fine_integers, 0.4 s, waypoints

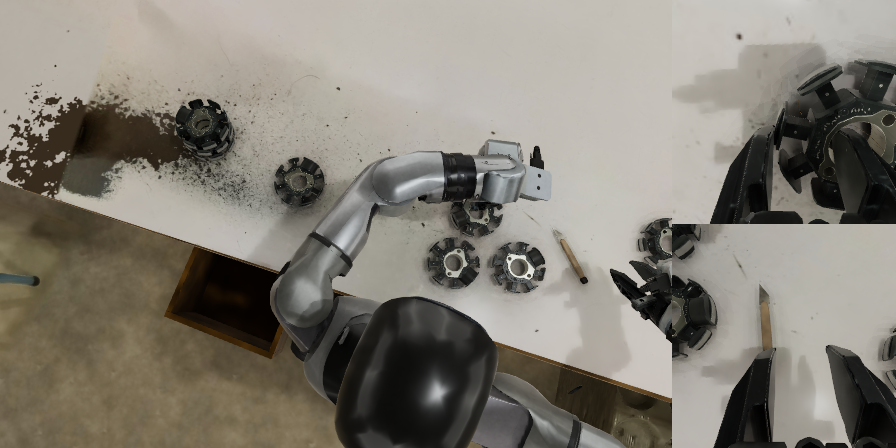R 273 -273 85, 48 51 -71, 73 -69 -1, 29. L 303 -39 18, -1 -14 -99, -96 -28 5, 31. Camera 19 85 818, 16 9 -98, 45 -89 -1
27333,-27256,8477,-24405,-10456,-9897,2933,30279,-3920,1752,24221,-18080,1205,3126

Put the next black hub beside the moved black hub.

27318,-27267,8455,-24395,-10459,-9884,3042,30683,-3926,1882,24257,-18335,1393,4706
